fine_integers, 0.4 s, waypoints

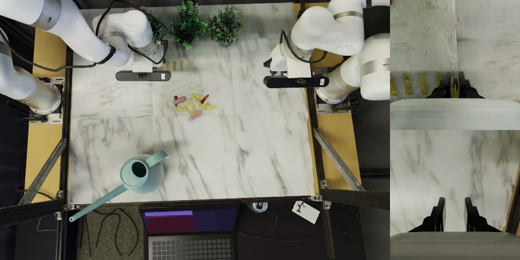R 31 -304 126, 0 0 -100, -1 -100 0, 25. L 102 136 31, 0 0 -100, 4 100 -1, 10. Camera -310 -8 967, 17 -1 -98, -4 -100 0
3100,-30364,12609,31389,-94,34,2493,10246,13576,3057,-700,-31392,79,957

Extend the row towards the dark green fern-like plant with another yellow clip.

3091,-30363,12614,31385,-88,39,2419,10258,13675,1547,-534,-31405,-65,2162
